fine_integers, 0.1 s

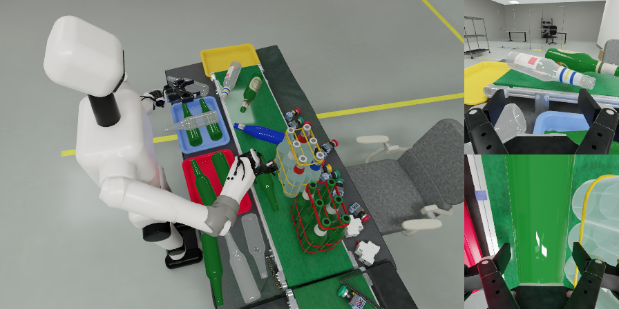R 504 -100 98, 41 1 -91, 91 2 41, 83. L 310 467 131, 98 20 -4, 20 -98 1, 88. Camera 227 -661 1215, 13 53 -84, 97 -23 0
50410,-10019,9835,19724,20098,4372,8264,30990,46654,13062,-21676,-2366,-20770,8840

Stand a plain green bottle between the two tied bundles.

50359,-9905,9531,19720,20092,4360,4116,30990,46654,13062,-21676,-2366,-20770,8840
